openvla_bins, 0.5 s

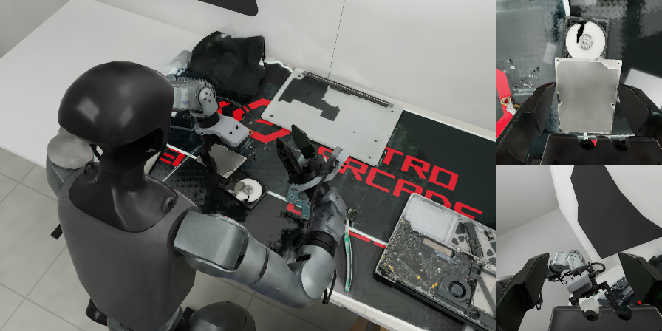R 76 -57 841, -50 -86 -11, 39 -34 86, 81. L -52 -14 977, 29 76 59, -62 62 -49, 71. Camera 864, 0 -57 -82

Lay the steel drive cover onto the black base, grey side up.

128 128 128 128 128 128 255 127 135 136 143 122 141 188
